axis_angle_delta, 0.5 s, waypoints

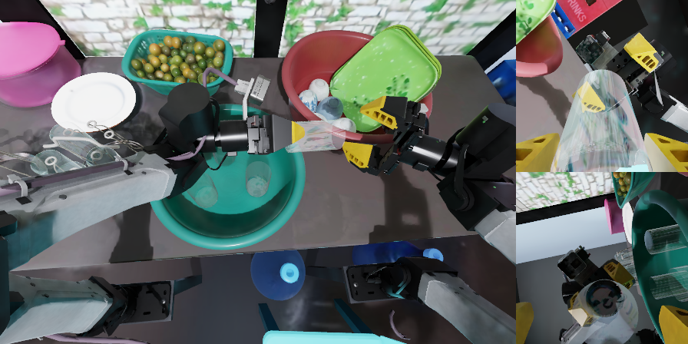R 282 -190 243, 52 85 -11, -22 0 -98, 84. L 280 -66 242, 2 -100 -1, -52 -2 86, 54. Camera 65 29 570, 39 -7 -92, -7 -100 4

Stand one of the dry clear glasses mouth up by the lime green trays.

right position: -0.1 0.3 0.1; rotation: -0.32 -0.93 -0.19 0.6; gripper: 8.3
left position: 0.2 -0.5 0.3; rotation: -0.31 -0.27 -0.91 1.6; gripper: 4.0
